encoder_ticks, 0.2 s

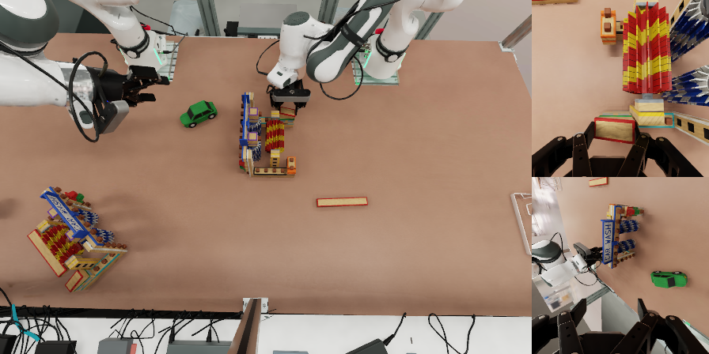R joints -3 -1 13 -116 41 88 -16, 403 -264 373, -46 59 -66, 10 -71 -70, 82. L joints -9 17 -47 -138 46 149 -95, 284 103 90, 22 1 -98, -1 -100 -1, 63. Camera 839 24 935, -32 0 -95, -1 100 0
2018,2037,2196,733,2517,3044,1863,82,1949,2245,1510,474,2569,3738,971,63

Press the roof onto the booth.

2018,2037,2196,733,2517,3044,1863,82,1946,2248,1514,474,2574,3741,961,24
